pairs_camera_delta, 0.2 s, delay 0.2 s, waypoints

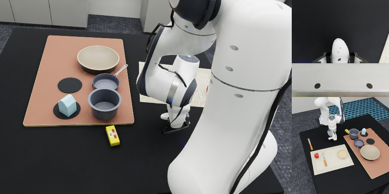R 96 72 923, -15 71 69, -7 -71 70, 34. Camera 727, 15 -71 -69

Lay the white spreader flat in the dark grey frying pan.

position x=-5 y=-8 z=-2 rotation rx=+0.0 ry=-1.0 rz=-1.2 grip=-34
